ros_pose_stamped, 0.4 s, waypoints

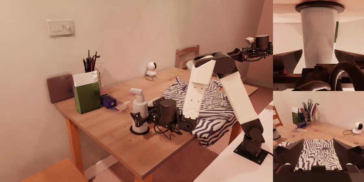R 309 -96 280, 81 56 -19, 57 -82 -1, 63. L 419 489 95, 99 0 -11, 0 100 -1, 87. Camera -137 1023 516, 68 -63 -39, -68 -73 0
right_pose: {position: {x: 0.3085, y: -0.0962, z: 0.2799}, orientation: {x: -0.737, y: -0.227, z: -0.608, w: 0.192}}
right_gripper: {position: 0.0634}
left_pose: {position: {x: 0.4193, y: 0.4890, z: 0.0952}, orientation: {x: -0.004, y: 0.746, z: -0.005, w: 0.666}}
left_gripper: {position: 0.0868}

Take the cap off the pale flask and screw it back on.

right_pose: {position: {x: 0.3086, y: -0.0962, z: 0.2799}, orientation: {x: -0.737, y: -0.227, z: -0.607, w: 0.192}}
right_gripper: {position: 0.0635}
left_pose: {position: {x: 0.3688, y: 0.4895, z: 0.1164}, orientation: {x: -0.004, y: 0.746, z: -0.004, w: 0.666}}
left_gripper: {position: 0.0873}
